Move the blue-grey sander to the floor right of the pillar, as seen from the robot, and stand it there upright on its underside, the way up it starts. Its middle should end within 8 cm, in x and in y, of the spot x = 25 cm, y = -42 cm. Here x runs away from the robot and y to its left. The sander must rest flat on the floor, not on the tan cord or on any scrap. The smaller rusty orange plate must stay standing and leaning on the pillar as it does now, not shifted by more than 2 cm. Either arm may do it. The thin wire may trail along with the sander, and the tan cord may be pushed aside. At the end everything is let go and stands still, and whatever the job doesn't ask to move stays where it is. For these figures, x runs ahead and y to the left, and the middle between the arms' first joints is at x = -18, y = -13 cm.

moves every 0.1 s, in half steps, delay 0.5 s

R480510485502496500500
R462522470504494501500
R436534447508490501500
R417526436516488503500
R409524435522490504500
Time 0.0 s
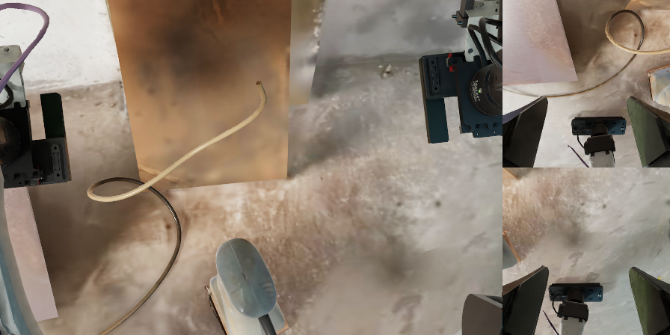C563 R568689362495590544599498515087 L432687350491590542598501518087

R408526441524494504500
R407532449521496505500
R406534454519500505500
R405532460521502507500
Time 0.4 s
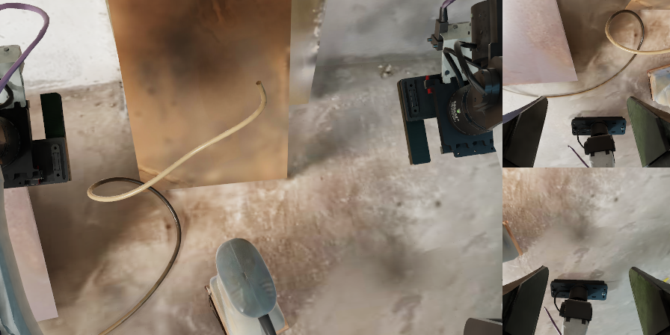C563 R559697354491591541597499524087 L432687350491590542598501518087

R405532462521504507500
R404530466521506509500
R400528470522508512500
R397526475522508512500
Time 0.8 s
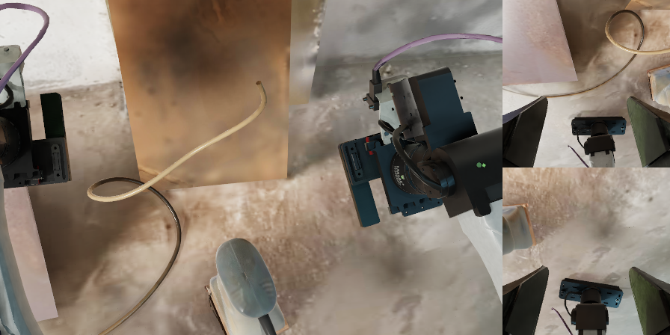C563 R542704342484588545593498537087 L432687350491590542598501518087

R392528479520506511500
R398526490517512509500
R404524493513514508500
R421514501511516508500
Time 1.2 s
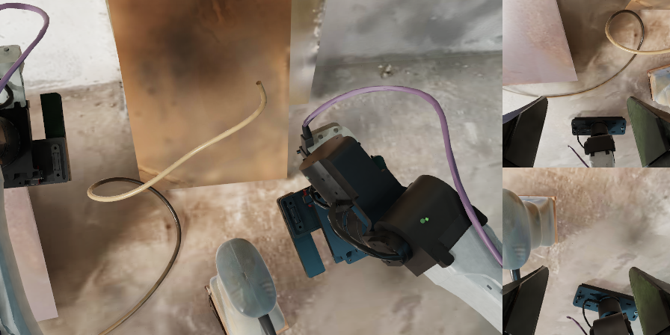C563 R525711332479585548589496546087 L432687350491590542598501518087

R430504505511516510500
R452486510510514512500
R469476513510512514500
R484474514508510511500
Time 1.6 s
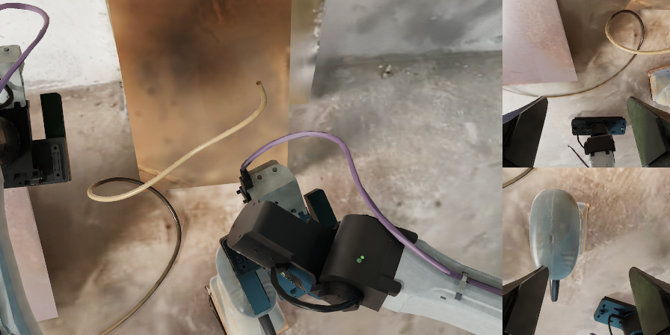C563 R508718326476583551587495550087 L432687350491590542598501518087

R490478513509508508500
R492478511507506507500
R492478511507506507500
R492478509507506507500
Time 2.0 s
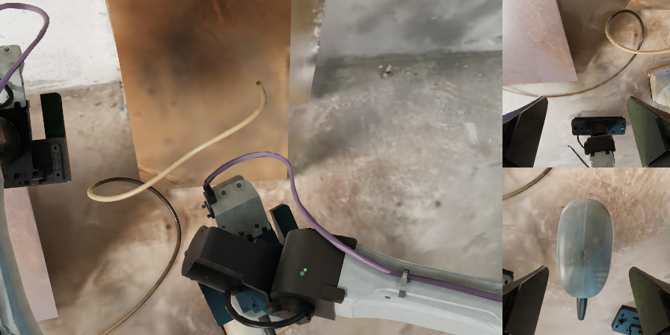C563 R500721325477582552588495547087 L432687350491590542598501518087

R492478509507506505500
R492478509507504505500
R492478511507504505500
R494480509507504505500
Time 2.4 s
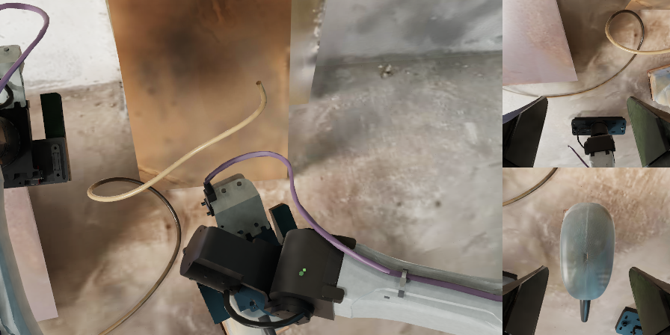C563 R500721325477582553589495546087 L432687350491590542598501518087

R494480509507504505500
R494480509507504505500
R494480509507504505500
R494480509507504505500
R493482507505504505500
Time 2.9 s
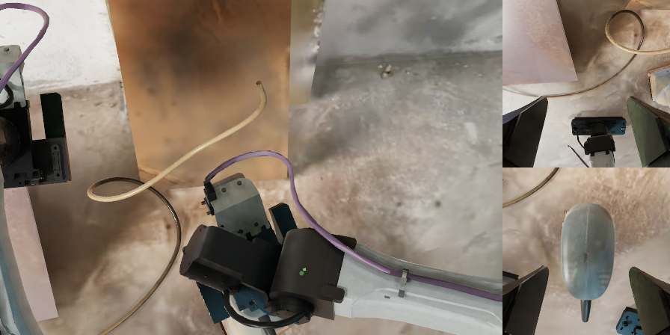C563 R500721325477582553589495545087 L432687350491590542598501518087

R495486505505502505500
R498494502
hold
hold
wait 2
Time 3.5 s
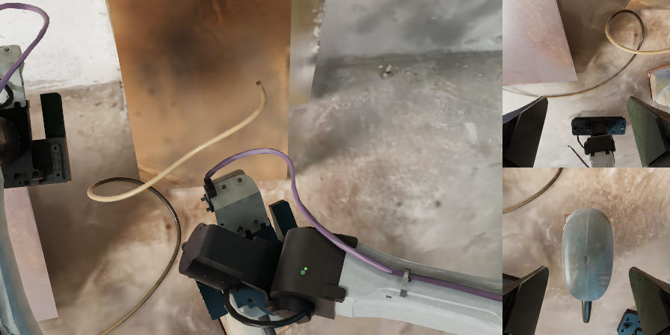C563 R499719326476580555590496544087 L432687350491590542598501518087

R497522504500502502500
R491544507501502504500
R495568507500504502500
R499578508
R497570508
R494564509
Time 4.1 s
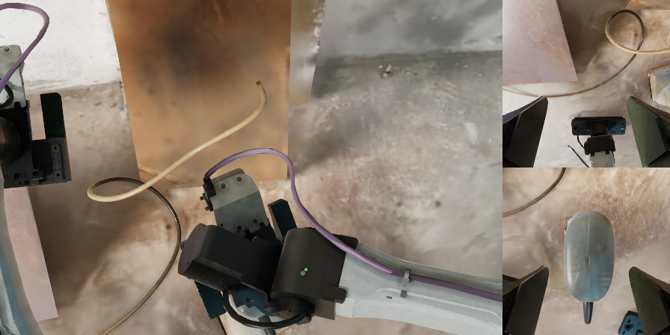C563 R498719326475579556590497544087 L432687350491590542598501518087

R495556507
R497552508
R499546508
R501542506
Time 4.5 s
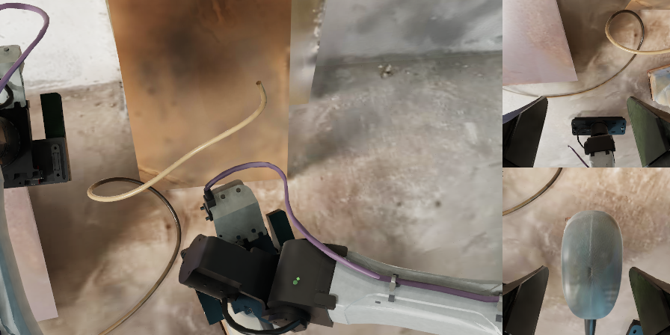C563 R498729326476579556590497544087 L432687350491590542598501518087

R503534505
R507528505499502494500
R512522504497502491500
R514518502497502491500
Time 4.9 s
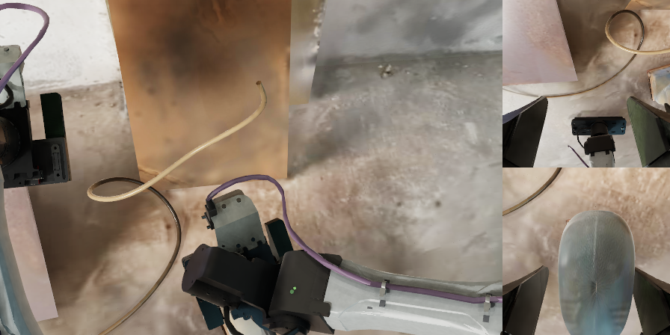C563 R497735327474578557590499543087 L432687350491590542598501518087

R516516503498502489460
R518516501498502489460
R511516498495500493460
R503516496492498497460
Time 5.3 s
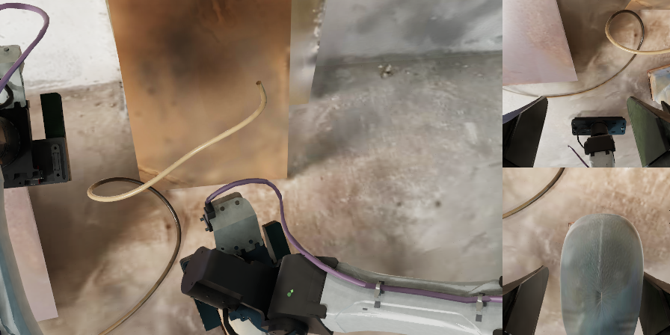C563 R496736327473577557590500543087 L432687350491590542598501518087

R503516494492498497460
R501516494492498497460
R501516492492496497490
R501516494492498497490
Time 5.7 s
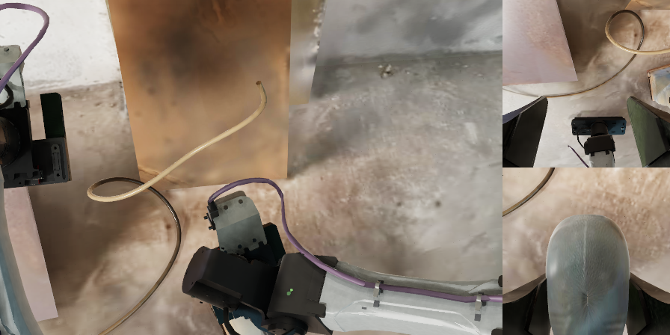C563 R498736328476577559591496541062 L432687350491590542598501518087

R501516492492496497490
R501516492492496497490
R501516492492496497490
R501516494492498497490
R501516494492498497490
R501516492492496497490
R501516492492496497490
R501516492492496497490
R501516494492496497490
R479482505500498510490
R456446519508502524490
R448410524513502532490
R440374531516504539490
R447354530516504537490
R454340533518504537490
R486346536521506534490
R519358535520508529490
R563386538518516525490
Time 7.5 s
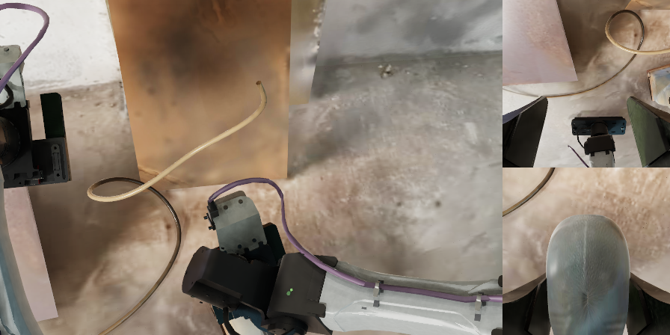C563 R498736328476578558591497542062 L432687350491590542598501518087

R590400543519522521490
R609416550519528521490
R621442552519530517490
R630456559518530513490
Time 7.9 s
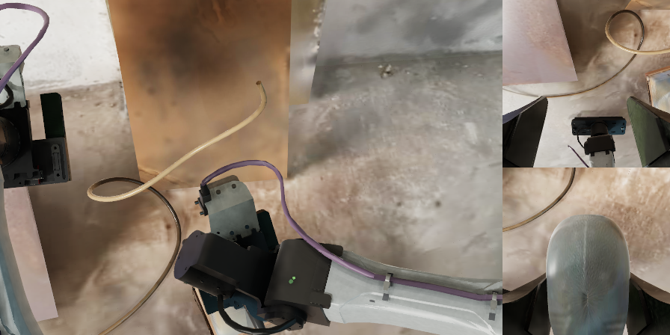C563 R495725329472576558591501542062 L432687350491590542598501518087

R630456563518528513490
R618438584526526516490
R605422602534524518490
R593410628542522515490
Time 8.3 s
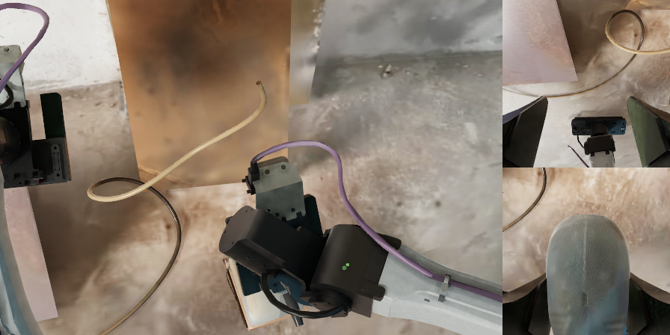C563 R513720334479576562596502529062 L432687350491590542598501518087

R581402651550518514490
R571394676555516513490
R562386694557514509490
R551370709560516508490
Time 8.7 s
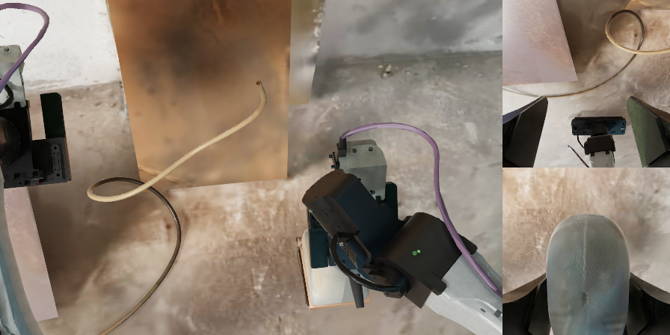C563 R538722342495578562600500508062 L432687350491590542598501518087

R548346718568518507490
R541336721572522508490
R540340717572526506490
R535352698566528505490
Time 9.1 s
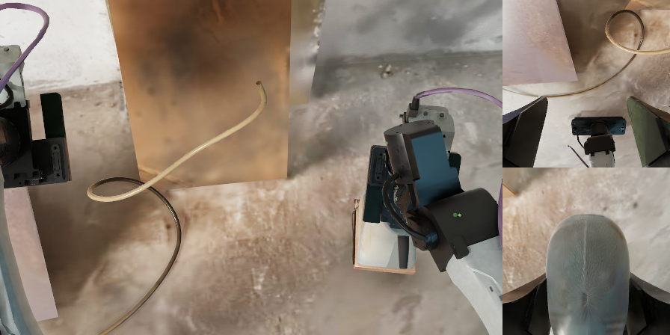C563 R556724357509579561599498489062 L432687350491590542598501518087

R535362682560532504490
R532366665559526501490
R531366657559520499490
R527384634559516499490
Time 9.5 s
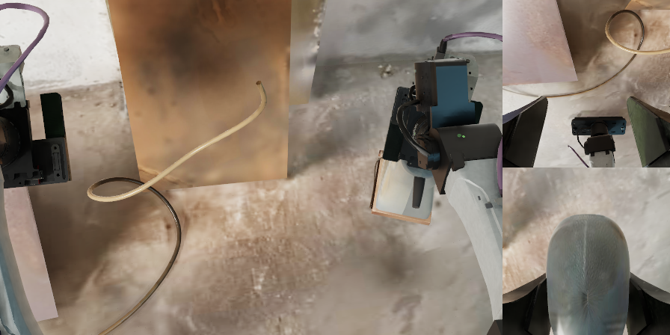C563 R563722380515577562597499477062 L432687350491590542598501518087

R526404618557512499490
R521420597555512499490
R519430582553510498490
R518432574551510498490
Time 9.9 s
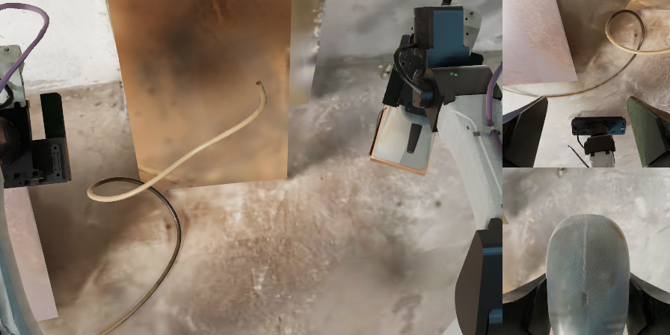C563 R565723398520576561595499470062 L432687350491590542598501518087

R519434570549510498490
R518450554537508498490
R516464541529508499490
R514478525518506499490
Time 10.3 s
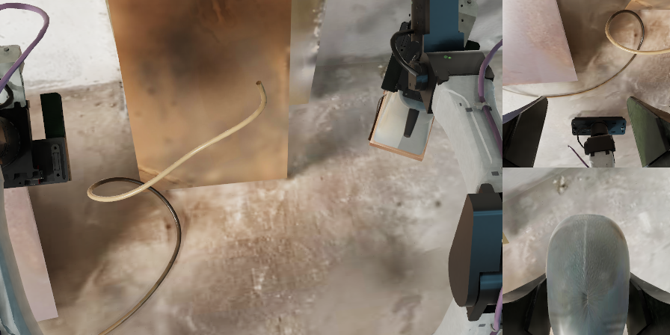C563 R566728404521576562595500468062 L432687350491590542598501518087

R514490514511506498490
R513496506506506499490
R511512494498504498490
R511510494498504498526
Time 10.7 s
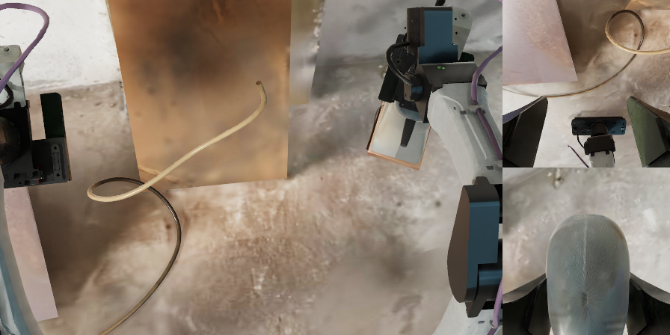C563 R566735402521578559595498468062 L432687350491590542598501518087

R511510494500504498526
R511508496500504498523
R511506498
R511504498
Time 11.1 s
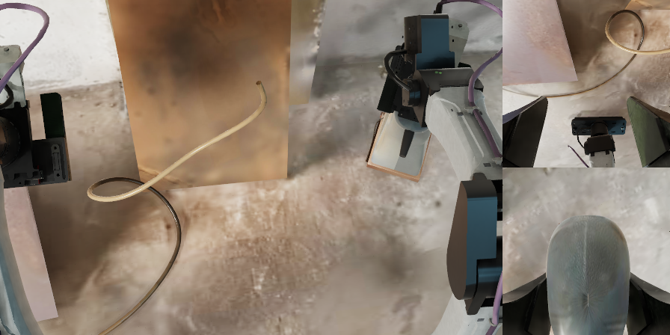C563 R566738400521580557595497468062 L432687350491590542598501518087

R511504498
R511504498
R509490493
R508476489
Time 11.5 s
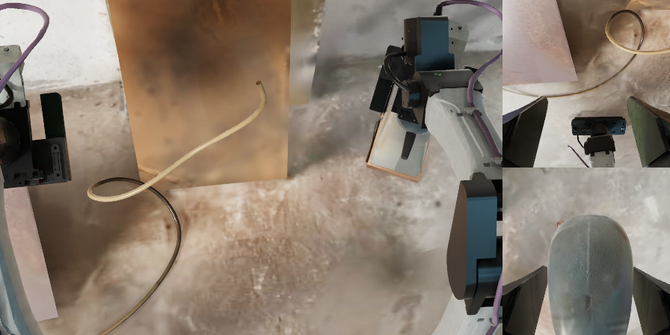C563 R566739400521580556595497468087 L432687350491590542598501518087

R505452483
R502430476
R497400469
R496382461504504499500
R494386452
R491402446
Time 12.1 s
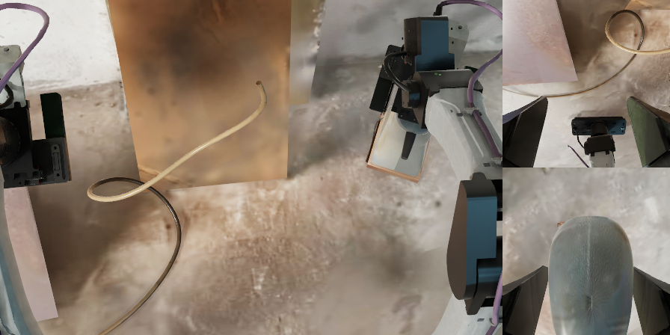C563 R566739399522580555595497468087 L432687350491590542598501518087

R491426446
R494442448494504497500
R498458459496504497500
R501468470
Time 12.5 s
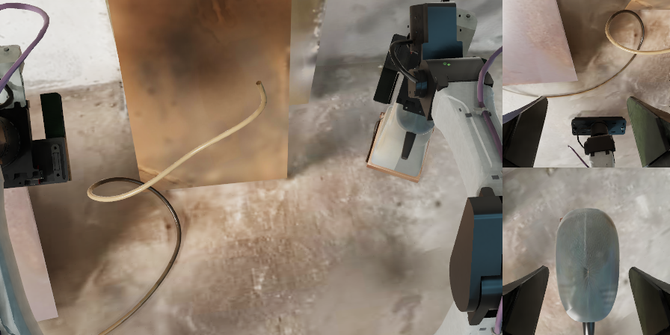C563 R566725397522579557595498467087 L432687350491590542598501518087

R504472478
R505474485
R504472486
R504472488
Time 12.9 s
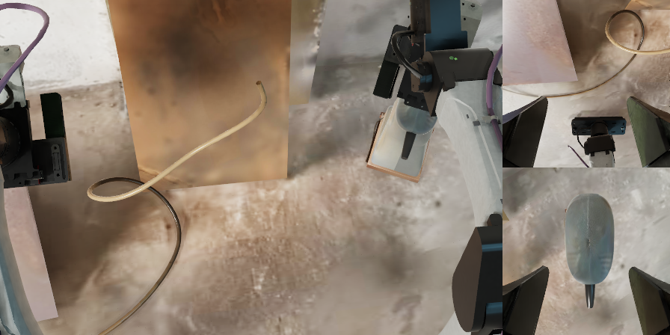C563 R564718392521580556595497468087 L432687350491590542598501518087

R504472488
R504472488
R504472488
R502474490
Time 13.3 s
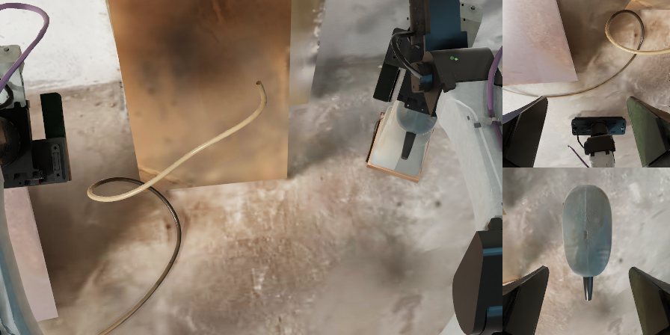C563 R564718391522581555595497467087 L432687350491590542598501518087

R501480494
R500492498
hold
hold
hold
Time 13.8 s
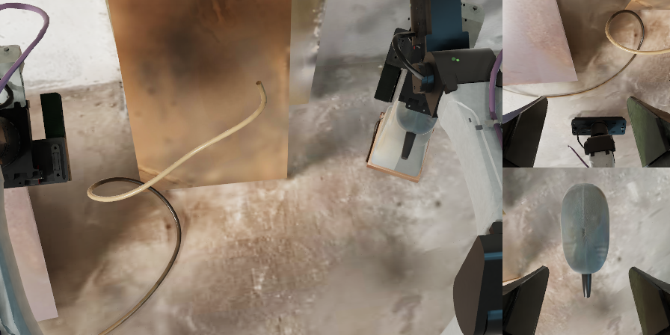C563 R564715390523580556594497467087 L432687350491590542598501518087

hold
hold
hold
hold
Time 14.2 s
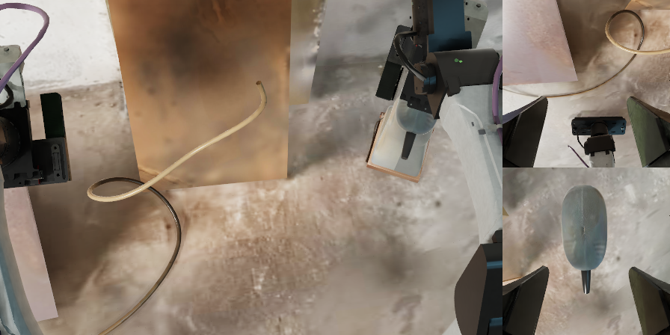C563 R564714389523579556594497466087 L432687350491590542598501518087

hold
hold
hold
hold
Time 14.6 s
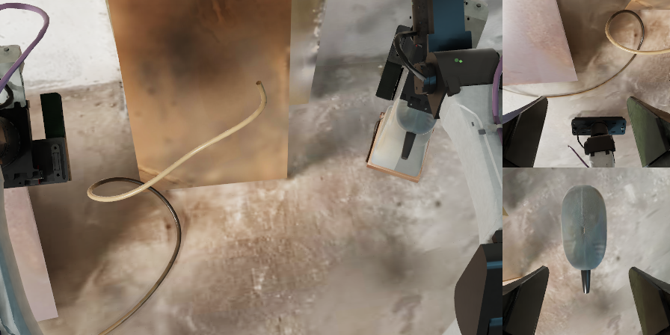C563 R564714389523579556594497466087 L432687350491590542598501518087

hold
hold
hold
hold
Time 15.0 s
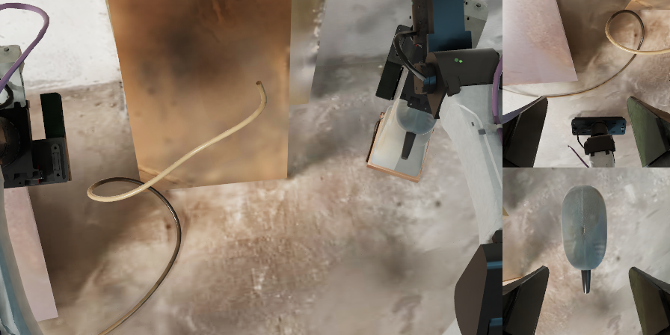C563 R564714389523579556594497466087 L432687350491590542598501518087

done
